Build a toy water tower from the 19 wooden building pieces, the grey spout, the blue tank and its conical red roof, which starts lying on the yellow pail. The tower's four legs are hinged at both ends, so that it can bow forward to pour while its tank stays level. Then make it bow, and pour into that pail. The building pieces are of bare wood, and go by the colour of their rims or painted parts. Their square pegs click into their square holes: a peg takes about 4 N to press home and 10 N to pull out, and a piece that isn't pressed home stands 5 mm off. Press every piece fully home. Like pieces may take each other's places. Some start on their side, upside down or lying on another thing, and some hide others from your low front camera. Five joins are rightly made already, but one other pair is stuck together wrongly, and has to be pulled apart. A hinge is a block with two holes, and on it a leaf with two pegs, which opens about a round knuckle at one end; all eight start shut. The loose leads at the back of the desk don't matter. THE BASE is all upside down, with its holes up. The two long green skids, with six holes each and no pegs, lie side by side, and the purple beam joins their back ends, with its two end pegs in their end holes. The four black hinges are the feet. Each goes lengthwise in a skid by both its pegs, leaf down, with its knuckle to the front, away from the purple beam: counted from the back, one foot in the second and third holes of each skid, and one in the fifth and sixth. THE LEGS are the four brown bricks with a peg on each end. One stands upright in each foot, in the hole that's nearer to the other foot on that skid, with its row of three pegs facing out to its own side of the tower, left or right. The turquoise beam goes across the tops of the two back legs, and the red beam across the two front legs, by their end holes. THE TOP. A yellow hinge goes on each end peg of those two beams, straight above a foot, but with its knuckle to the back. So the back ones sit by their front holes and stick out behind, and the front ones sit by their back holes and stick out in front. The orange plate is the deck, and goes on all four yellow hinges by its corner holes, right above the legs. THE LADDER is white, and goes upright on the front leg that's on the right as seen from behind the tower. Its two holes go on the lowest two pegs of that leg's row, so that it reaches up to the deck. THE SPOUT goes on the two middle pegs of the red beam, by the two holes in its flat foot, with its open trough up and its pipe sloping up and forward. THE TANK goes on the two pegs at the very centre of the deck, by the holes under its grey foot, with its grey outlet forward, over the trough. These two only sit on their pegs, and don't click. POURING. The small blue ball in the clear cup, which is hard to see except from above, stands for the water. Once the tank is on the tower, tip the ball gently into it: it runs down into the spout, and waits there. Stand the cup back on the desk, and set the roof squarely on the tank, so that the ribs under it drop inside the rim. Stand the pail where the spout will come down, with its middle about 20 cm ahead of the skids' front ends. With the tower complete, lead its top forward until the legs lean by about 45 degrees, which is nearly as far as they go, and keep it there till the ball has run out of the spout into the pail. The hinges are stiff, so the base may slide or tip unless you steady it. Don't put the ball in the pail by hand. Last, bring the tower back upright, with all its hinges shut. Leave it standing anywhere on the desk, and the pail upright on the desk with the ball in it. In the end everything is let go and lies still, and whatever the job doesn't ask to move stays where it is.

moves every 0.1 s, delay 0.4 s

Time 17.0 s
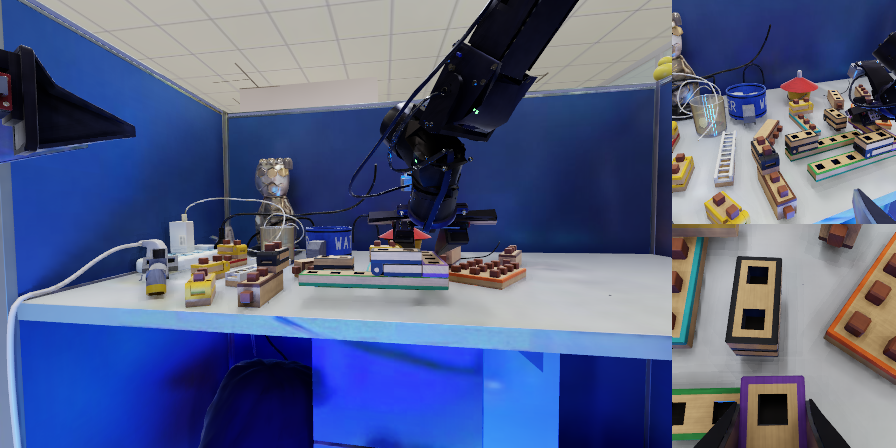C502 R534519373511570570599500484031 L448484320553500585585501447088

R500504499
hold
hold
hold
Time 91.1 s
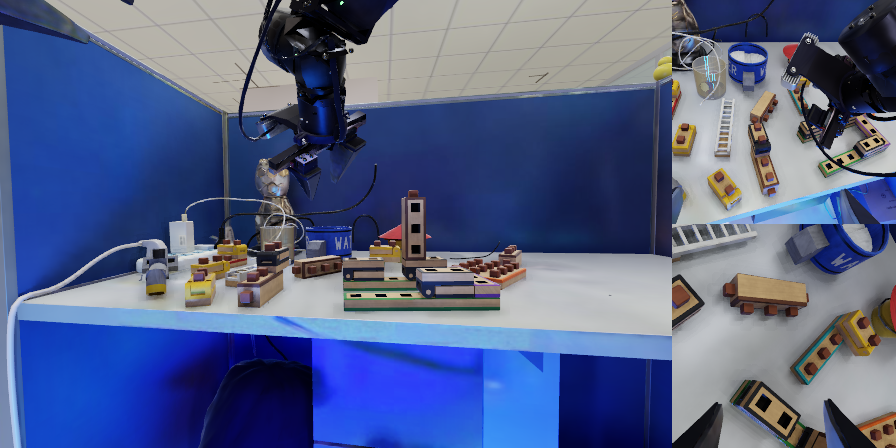C502 R492495368498571570573453550049 L447453326548540578588481455074

R488511497505513511500 L507503517487498504500
R489511496505512510500 L507508517487498504500
R488513494505514512500 L510509523485497505500
R489513494505512509500 L509510520487498505500
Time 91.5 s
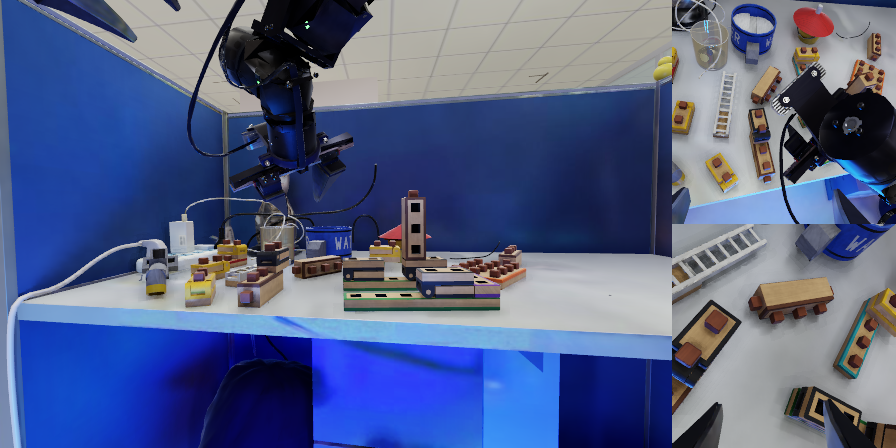C502 R484502364500568573588465532049 L452450339543562565590476464067

R488513492505511510500 L508516517487498506492
R488513493506512511500 L510516519487498506492
R489513493506512510500 L510519519487498506500
R490515491506511510500 L509523516487498507495
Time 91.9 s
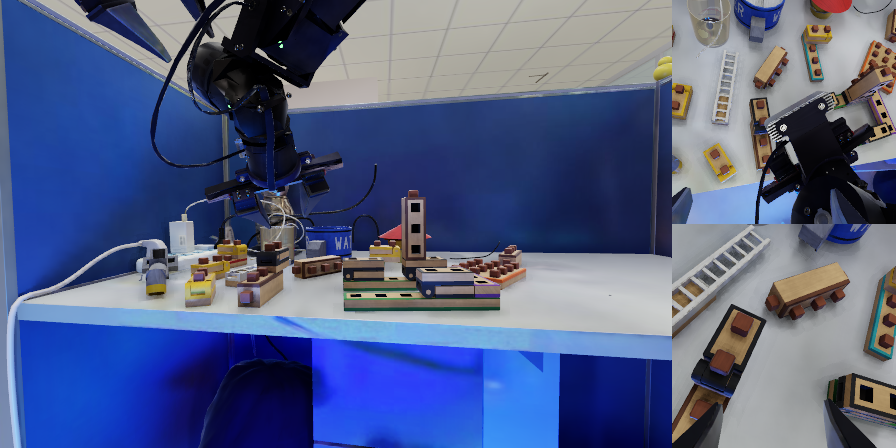C502 R480506362502565576594474520049 L455452347538573557592475469066

R490515491507512510500 L510525516488498507500
R489515490507512510500 L511528516487498507500
R491520490508512508500 L510530513487498507500
R493522491510512507500 L509531510488498508500
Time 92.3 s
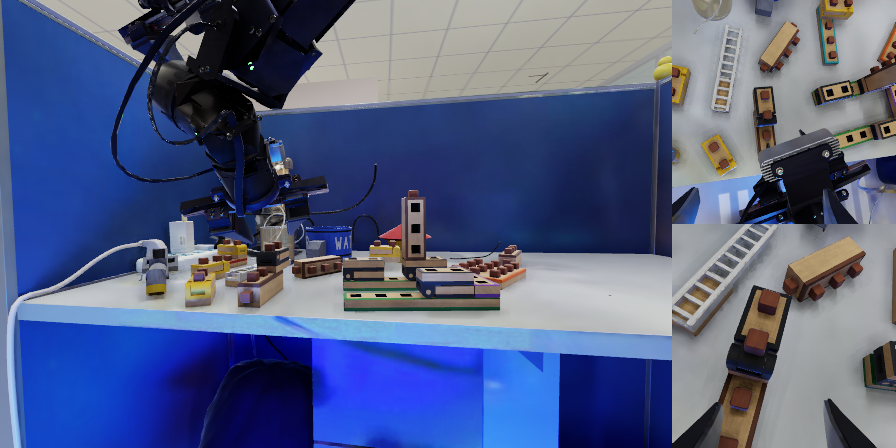C502 R476511358504562578599485507049 L460458355532583545594478475058

R495524491511511505500 L509532510488498508500
R497514495508508504500 L505521504492498506500
R500503499506505502500 L503523502492498506500
R501496503504503501500 L504526503492499506500
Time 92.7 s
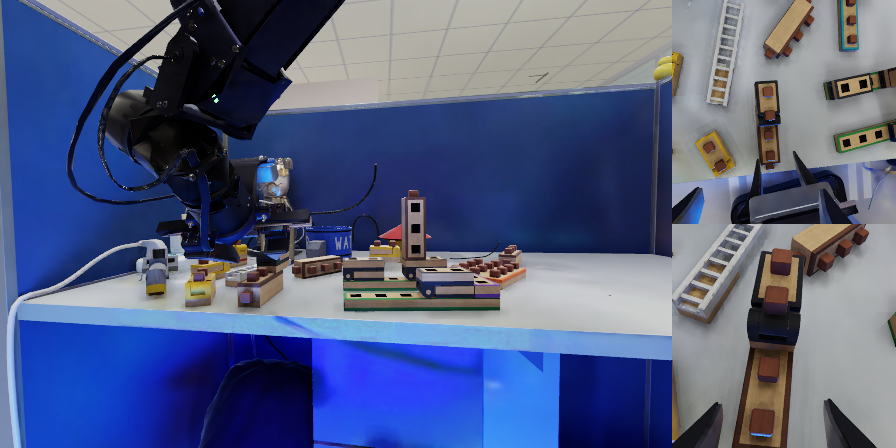C502 R471520353509556582600495492049 L465470364523592531596483480055

R502497503503502500500 L507536505490499507500
R502499502503502500500 L503524501492499506500
R502499502 L502522499493499506500
R502499502 L502527499493499506500
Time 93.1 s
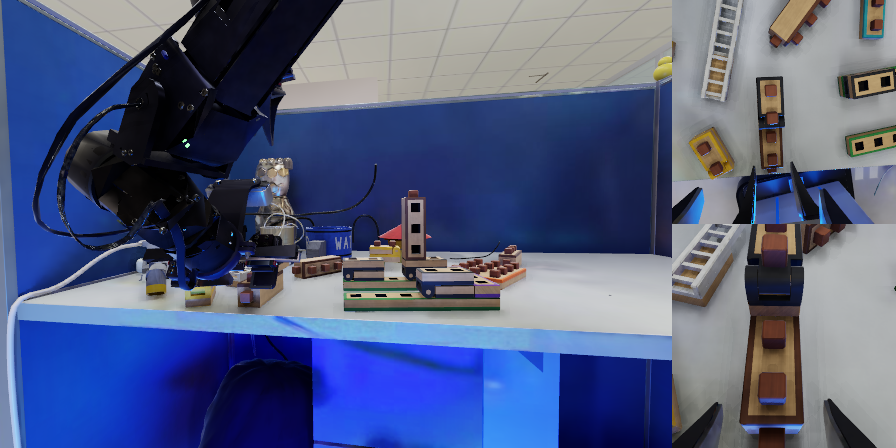C502 R470524351512553584599499487049 L468479367517596523598487483055

R502500501 L504535499491499507500
R502500501 L502525498493499506500
R502500501 L500518496495499505500
R502499501 L499515496496500504500
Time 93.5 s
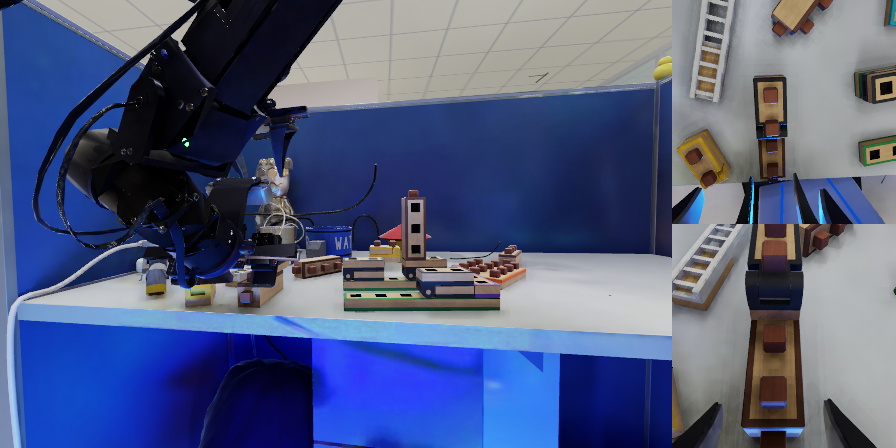C502 R470523351512552584599499487049 L471491369510599513598492484055

R502499501 L499517497496500504500
L499515497496500503500
L499511497497500503500
L499509497498499502500
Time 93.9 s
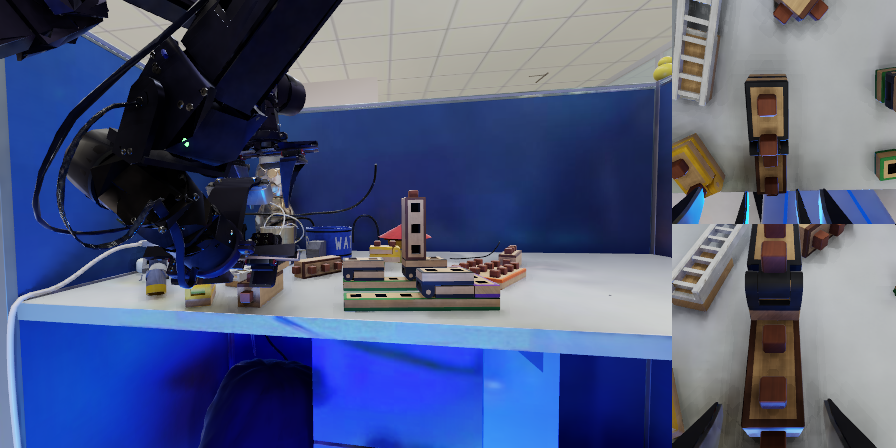C502 R470523351512552585599499486049 L473500369505600507599496485055

L499508497498499502500
L499506497
L498506497498500502500
L499507497498500503500
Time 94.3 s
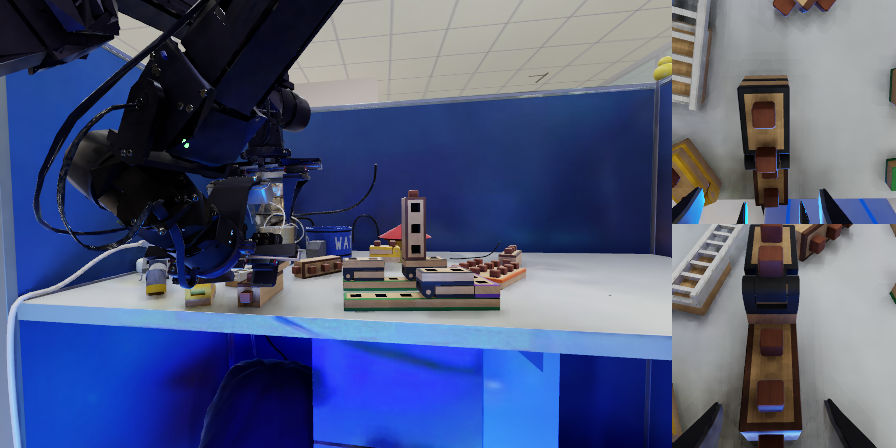C502 R471523352513551585599499485049 L473506369502600503599498485055

L498504497498500502500
L498501496
L497498496
L497499496
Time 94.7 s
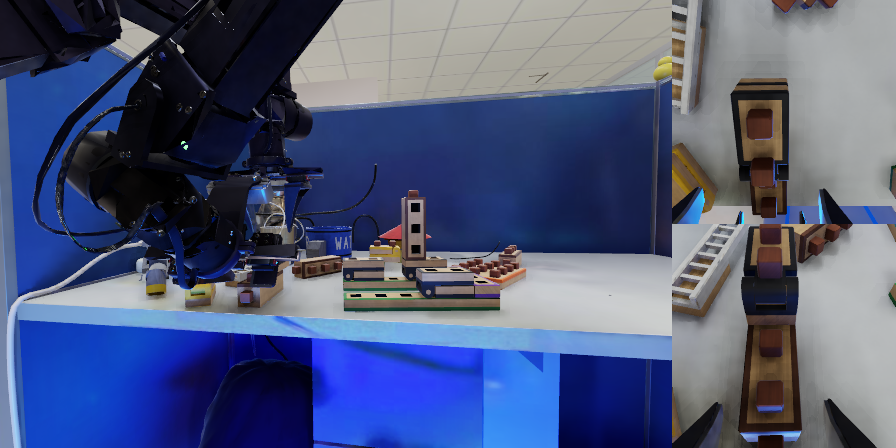C502 R471523352513550586599499485049 L473509370502600502599499486055

L497499496
L497499496
L497499495
L497499495
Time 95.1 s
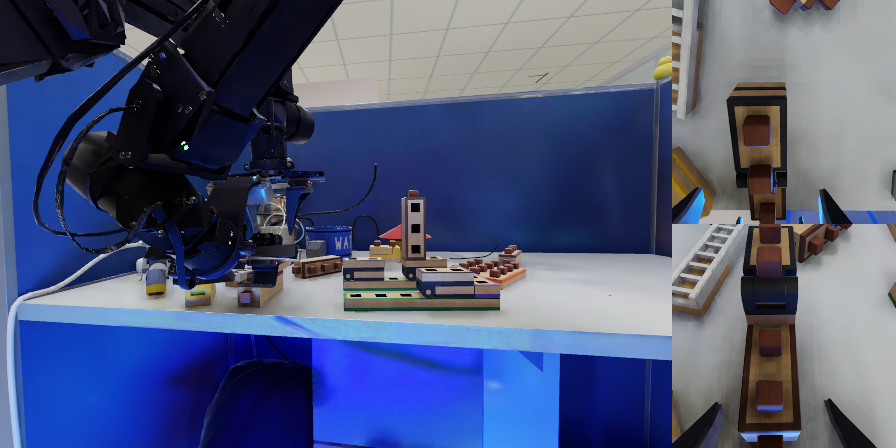C502 R471523352513550586599499485049 L474509370501600501599499485055

L497499496
L497498496
L497498496
L497499496
L497499496
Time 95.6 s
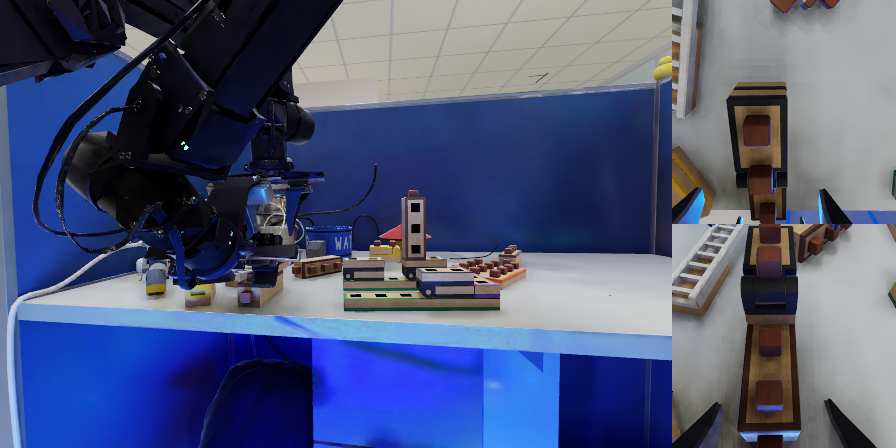C502 R471523352513550586599499485049 L474510370501600501599499485055

L497499496
L497499496
L497499496
L498499497
L498499497
L498499497
L498499497
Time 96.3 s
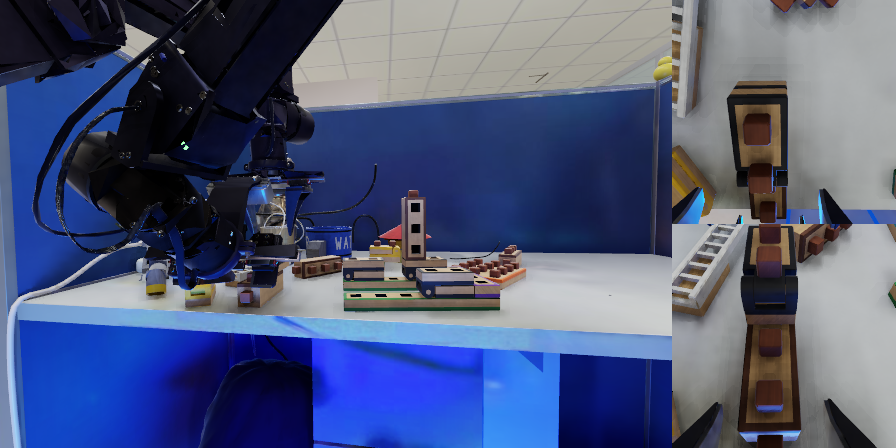C502 R471523352513550586599499485049 L474510369501600501599499485055

L498499497
L497499497
L498500497
L498500497
L498499498
L498498499
L498497499
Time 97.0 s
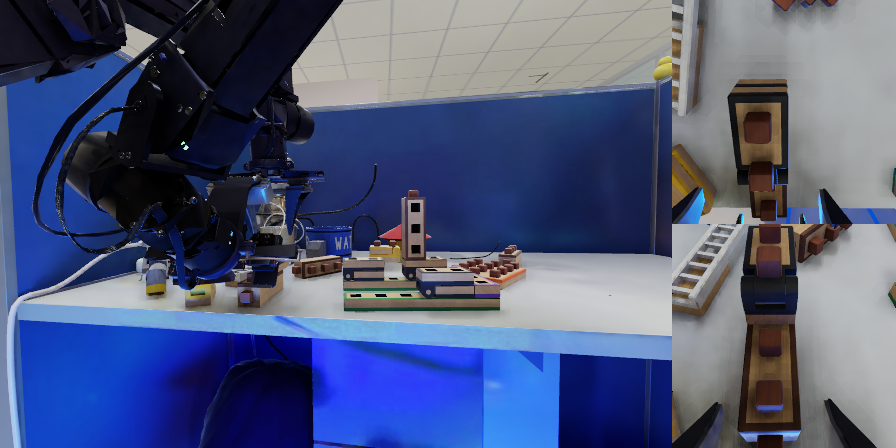C502 R471523352513550586599499485049 L473510369501600500599499485055

L498497498
L498498498
L498499498
L498498498
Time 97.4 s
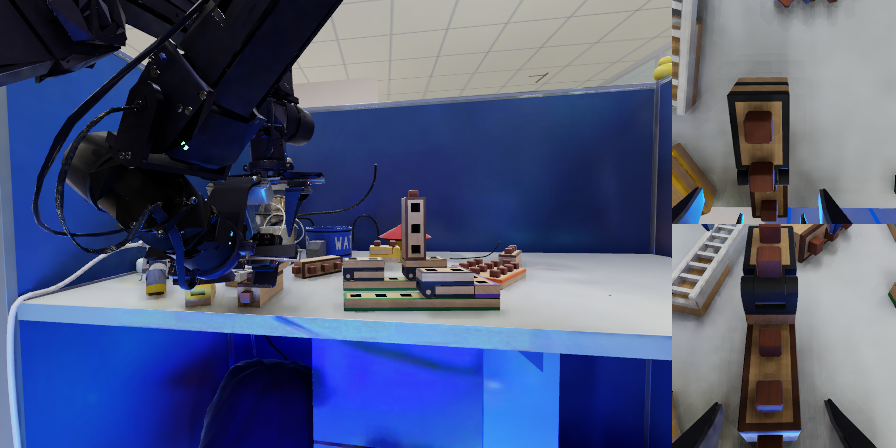C502 R471523352513550586599499485049 L473510369501600500599499485055

L498499498
L498499497
L498499497
L498499498
L499498498
L499498498
L499498499
L499498499
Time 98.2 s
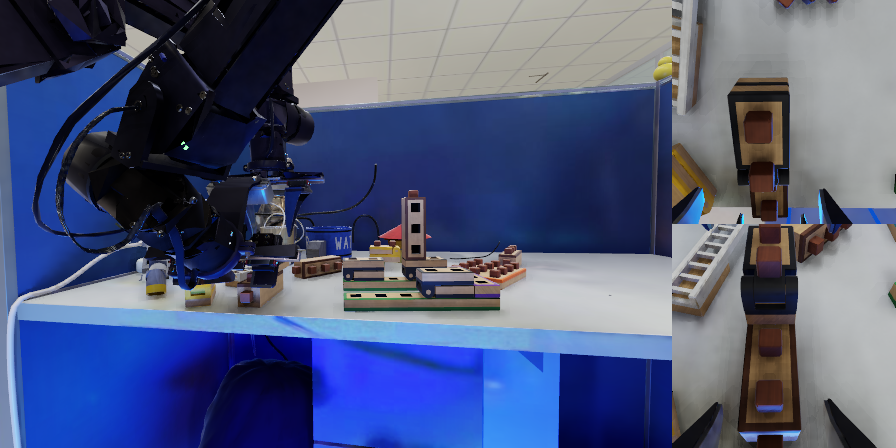C502 R471523352513550586599499485049 L473510369501600500599499485055

L498498498
L498499497
L498500497
L498500497
L498500497
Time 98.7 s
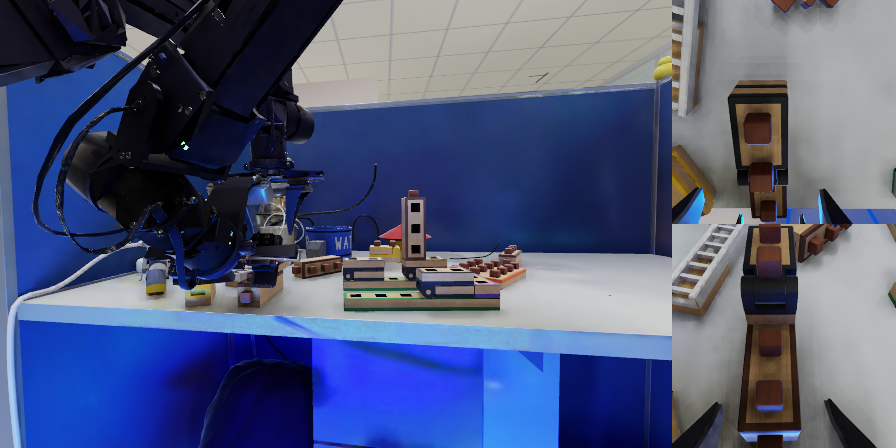C502 R471523352513550586599499485049 L473509369501600501599499485055

L498499497
L498499497
L498499498
L498498498
L499498498
L498498498
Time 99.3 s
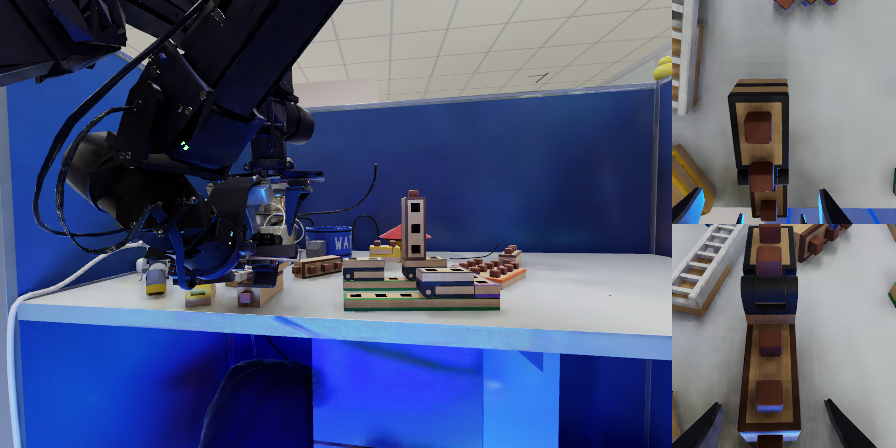C502 R471523352513550586599499485049 L473510369501600500599499485055

L498498498
L499498498
L499498498
L498498498
L498498498
L498498498
R501505509 L498509498
R502509515 L498517497
R502510517 L499516499
R501508515 L500510501
R499507512 L500507502
R497505508 L499506501
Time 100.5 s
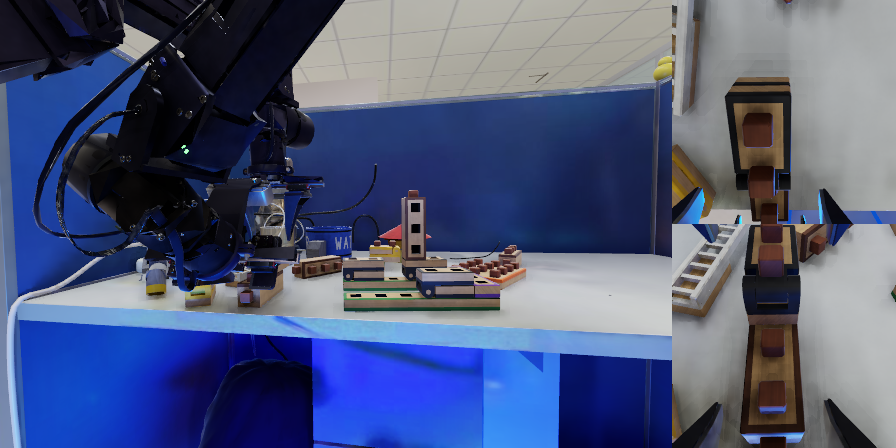C502 R470525353513549586599500485049 L473515368499600498599500485055

R496504506499498501500 L499504500
R497503506 L499501499
R498503506 L499500500
R498503506 L499501500
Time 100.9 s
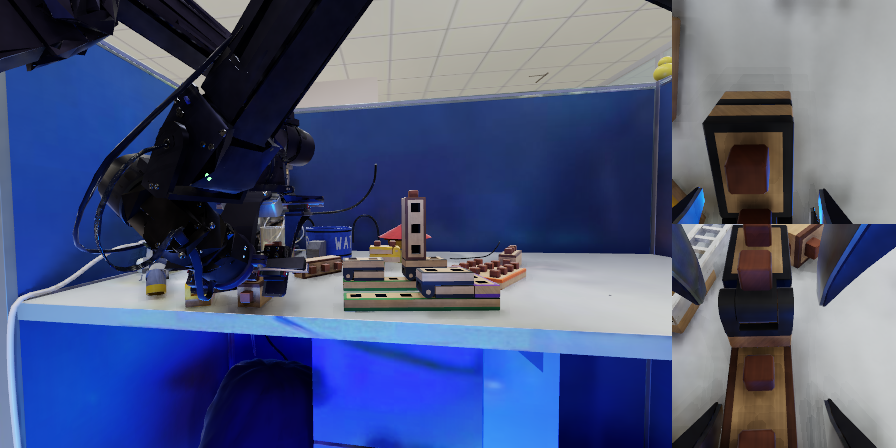C502 R472527358515549586599499484049 L473520368500600499599500485055

R498504507 L498503500
R498503506 L498502499
R498502504 L499498500
R497500502 L499495500
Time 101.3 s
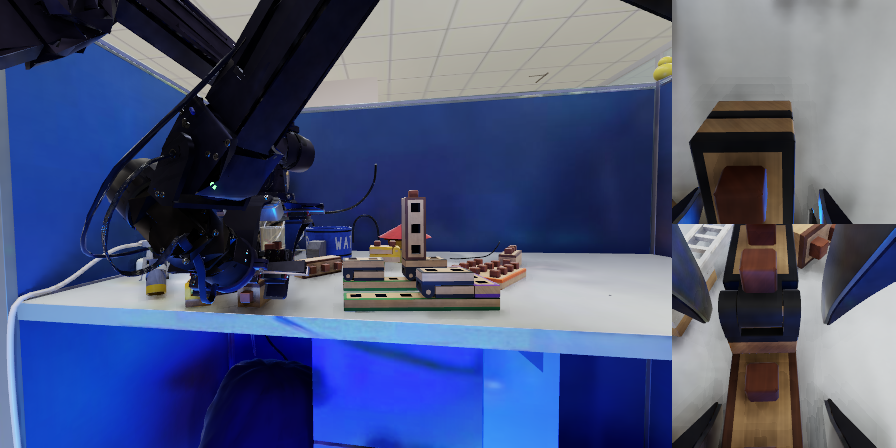C502 R473528360514549586599499484049 L473522368500600499599500485055

R497500501499498501468 L499495500501500501462
R497501501499498501468 L498495499501500501462
R497501501498499501481 L498495499501500501476
R499501501498499501486 L498496499500500501486
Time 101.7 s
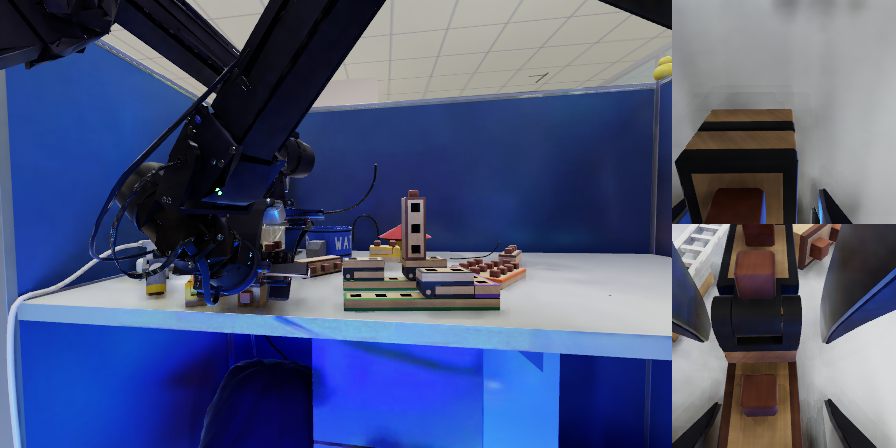C502 R473529361514549586599499484049 L473524368500600499599500486055

R499501501498499501486 L498495499500500501487
R499501501498499501486 L498495499500500501487
L498496498
R499502500 L498496498
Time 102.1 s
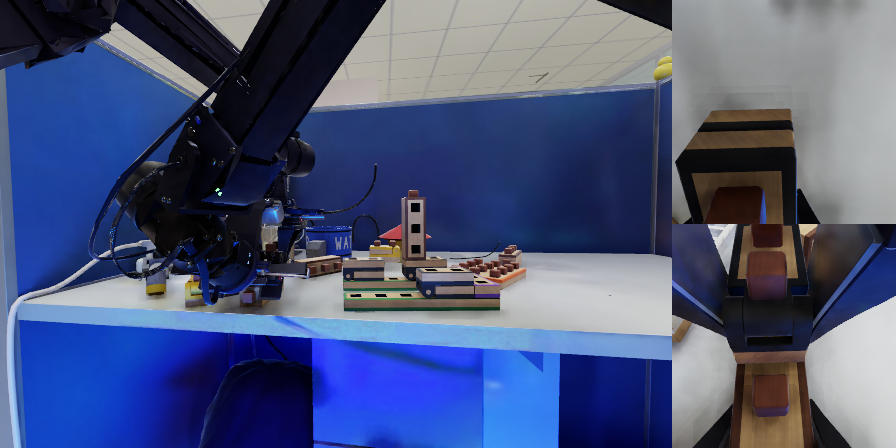C502 R472529362514549586599499485032 L473524368500600500599500485031

R499502500 L498496498
L498496498
L498496498
R499502500 L498496498
R499502499 L498496498
R499502499 L498496498
R499502499 L498496498
R499502499 L498496498
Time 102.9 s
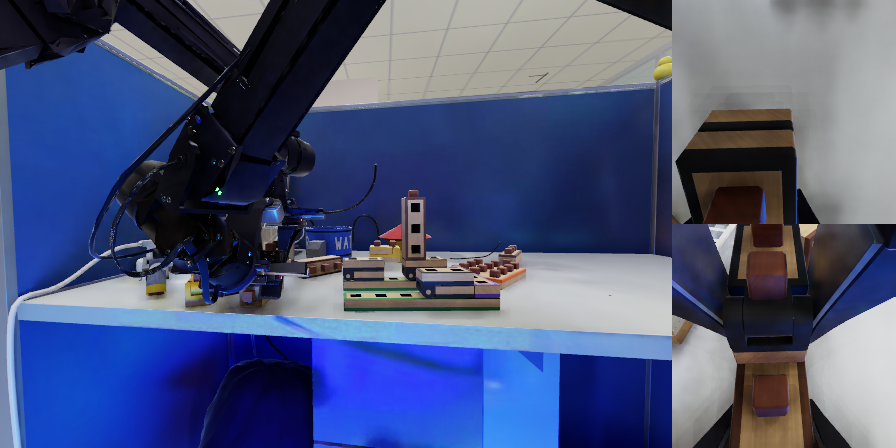C502 R472529362514549586599500485032 L473523368500600500599500485031

R499502499 L498496498
R499502499 L499496499
R499502499 L499496499
L499496498
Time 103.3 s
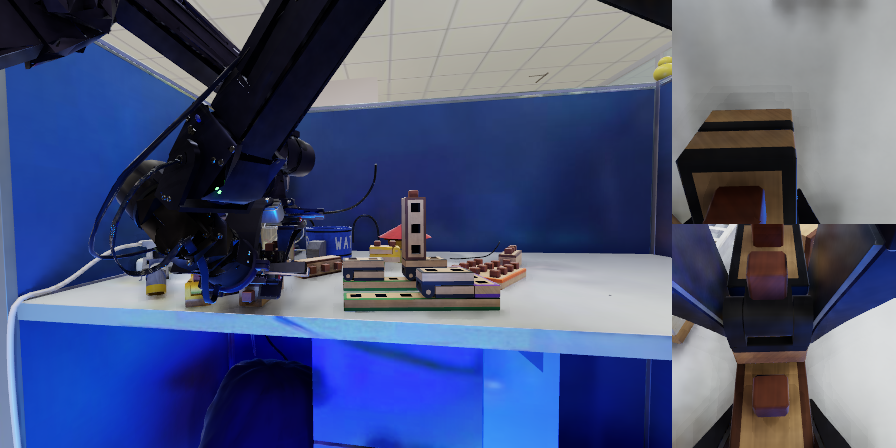C502 R472529362513549586599500485032 L473523368500600500599500485031

R500502499 L499497498
R500502499 L499497498
R500502499 L499497498
R500502500 L499497499
L499497499
L499496499
L499496499
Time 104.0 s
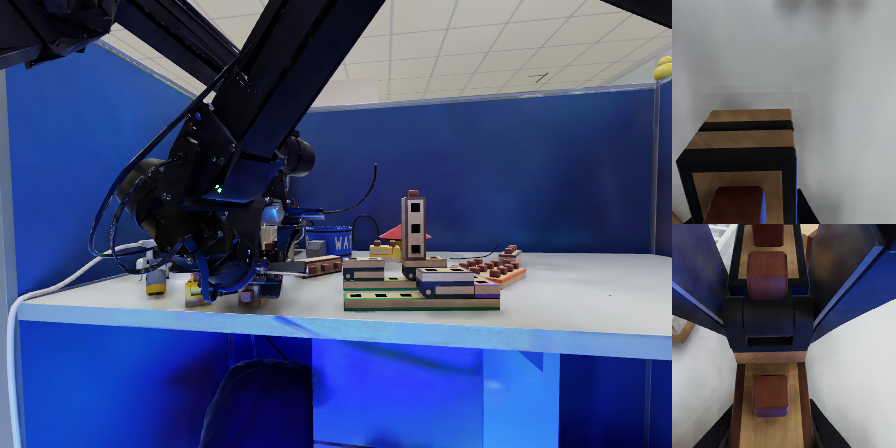C502 R472529362513550586599500485032 L473523368500600500599500486031

L499497498
L499497498
L500496499
L500496499
L500496499
R501506498499499499490 L500494499
R502511496497499498490 L500492500501500499490
R503516494496498496490 L501488501502500499490
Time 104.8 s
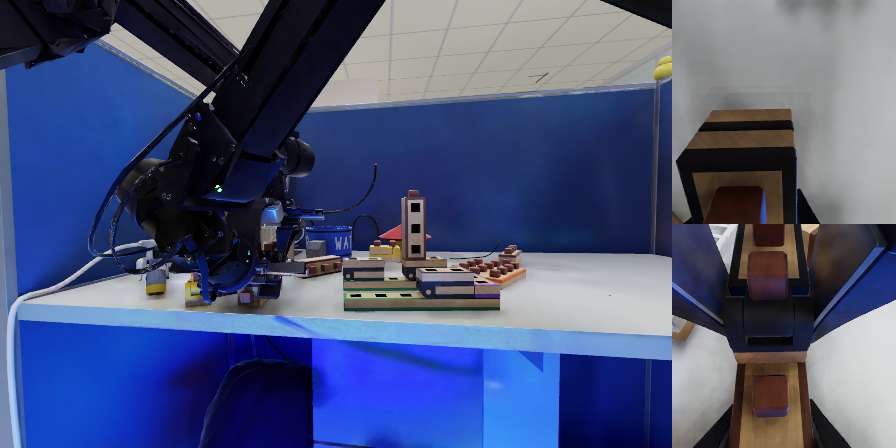C502 R472529362512550586599500486032 L473524368499600500599501486031

R504522492494498495490 L501484502503500499490
R505526491492497494490 L501482502503500498490
R506530490491497494490 L501480503504500498490
R505529490491497494490 L501480503504500498490
R506533488490496494490 L501478503504500498490
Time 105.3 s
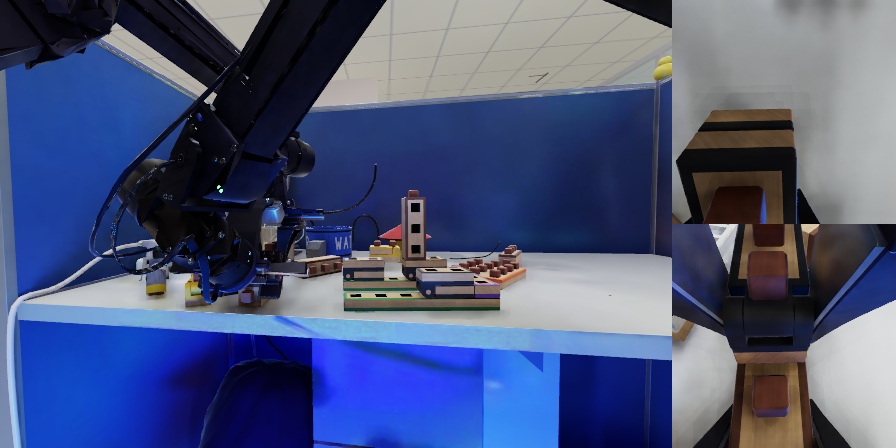C502 R472529362512550586599500486032 L473524368500600500599500486031

R506536487488495494490 L501477504504500498490
R506537486488495494490 L501477504505500498490
R505540484486494493490 L500477505505500498490
R505543483485494493490 L500476505505500498490
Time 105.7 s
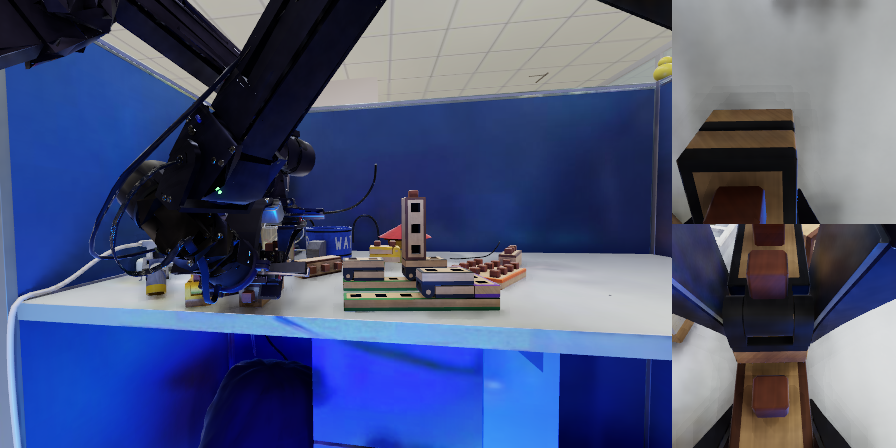C502 R472529362513549586599499485032 L473523368500600500599500485031

R505543483485494493490 L501475505505499498490
R506545482484494493490 L501474505506499497490
R506548481483493492490 L500474506506499497490
R505547481483493493490 L500474506506499497490
R505546481483493493490 L501474505505499497490
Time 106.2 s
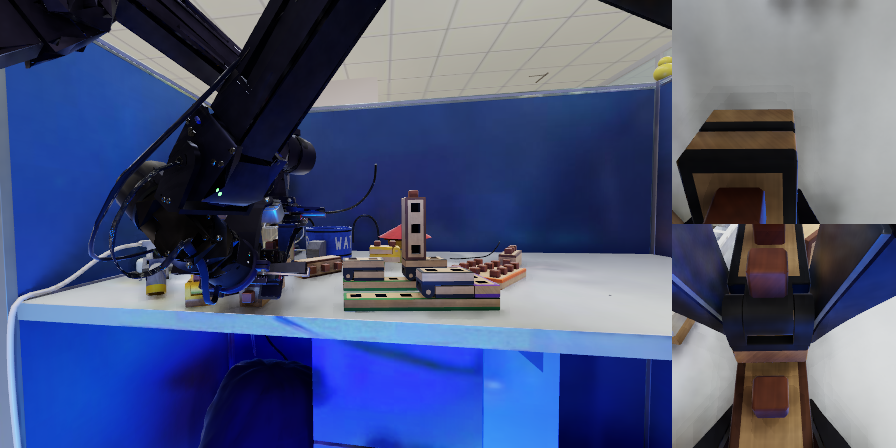C502 R472528362514548587599499484031 L474522368500600500599500485031

R505546481483493493490 L501474505505500497490
R505547481483493493490 L501474505505500498490
R505547481483493493490 L502474505506500497490
R504547480483493493490 L501475505506499497490
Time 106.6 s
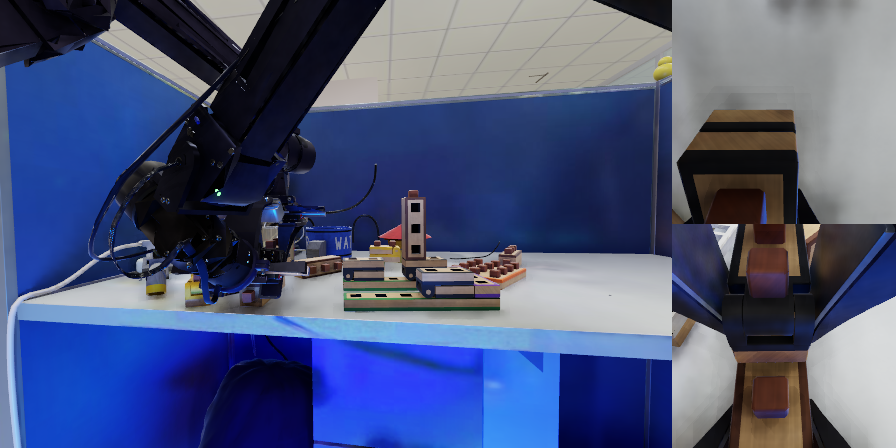C502 R472528362514548587599499484031 L474522368500600500599500485031

R504548480482493494490 L500476504505499498490
R504547481483493494490 L500475505505499498490
R504547481483493494490 L500475505505499498490
R504547481483493494490 L500473506506499498490
R504547481483493494490 L501471506506499497490
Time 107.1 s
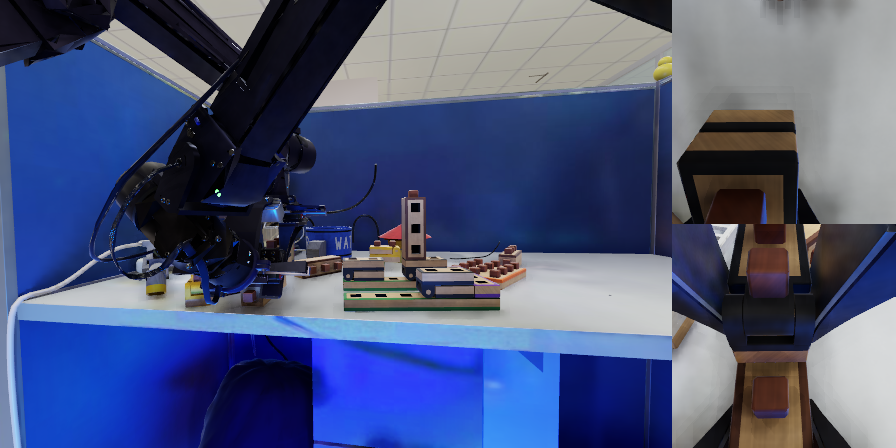C502 R473528362515547587599498484031 L474522368501600501599500484031

R504547481483493494490 L501469507507499497490
R504547481482493494490 L501468507507499497490
R504547481482493494490 L501468507507499497490
R504548480482492494490 L501469506506499497490
R504549480482492494490 L501470505506499497490
R503549479482492494490 L501471505506499497490
R503550480482492494490 L501471505506499497490
R503550480482492494490 L500471505506499497490
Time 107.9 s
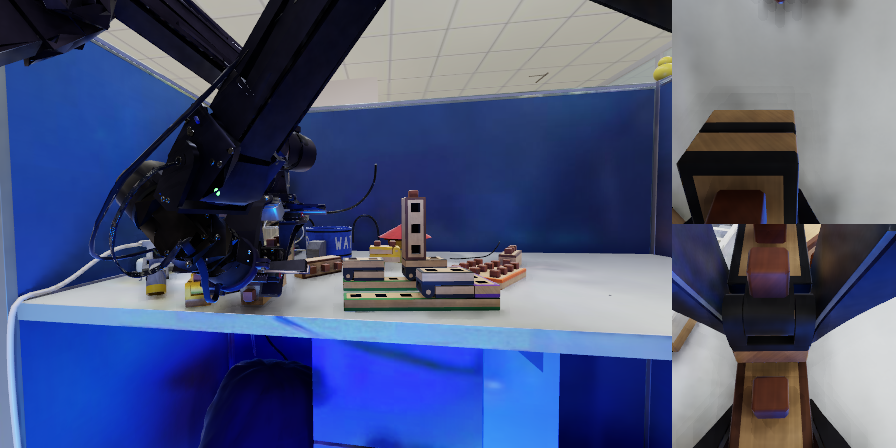C502 R473528362515547587599498483031 L474521369500600501599500484031

R503550480482492494490 L500471506506499497490
R503549480481493494490 L501471506506499497490
R503549480481493494490 L501471505506499497490
R504550480482492494490 L501472505506499497490
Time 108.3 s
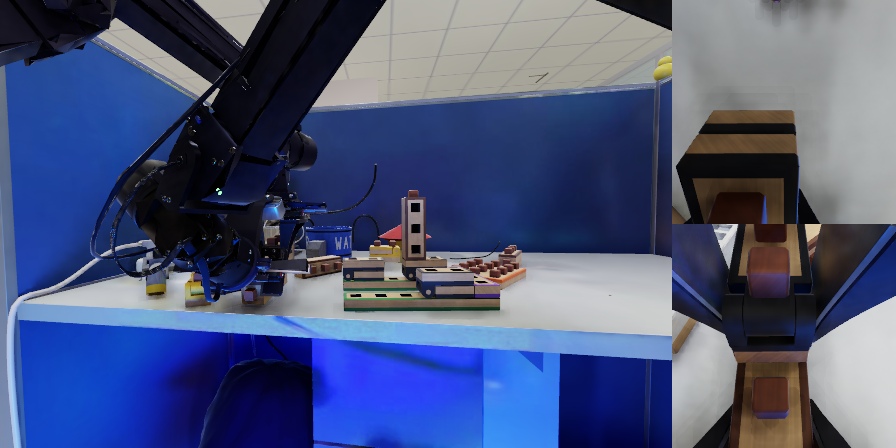C502 R473528362515546587599498483031 L474521368500600501599500484031

R504550480482492494490 L501473505506498496490
R503550480482492494490 L501472506506498496490
R502549480481492494490 L500471506506498497490
R502548480482492495490 L500469506507498497490
